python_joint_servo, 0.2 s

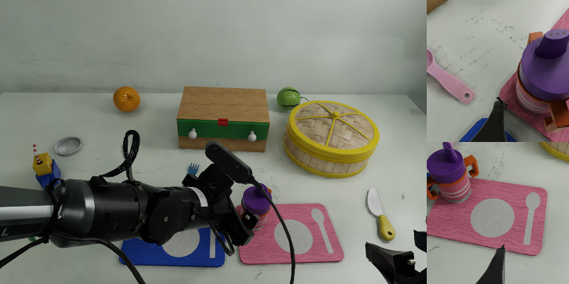R joints 26 32 -17 -14 31 21, 192 -238 165, 74 22 -64, 24 -97 -5, 75. L joints -47 98 -51 -22 -2 25, 302 -29 105, 50 -54 -67, -76 -64 -5, 75. Camera 12 19 520, 74 -1 -67, -1 -100 1
right.servo_j([0.446, 0.556, -0.304, -0.245, 0.541, 0.368])
right.gripper.move(0.075)
left.servo_j([-0.822, 1.711, -0.883, -0.376, -0.031, 0.444])
left.gripper.move(0.075)

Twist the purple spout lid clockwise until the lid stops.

right.servo_j([0.657, 1.002, -0.537, -0.483, 0.583, 0.873])
right.gripper.move(0.076)
left.servo_j([-0.896, 1.763, -0.682, -0.264, -0.506, 0.207])
left.gripper.move(0.076)
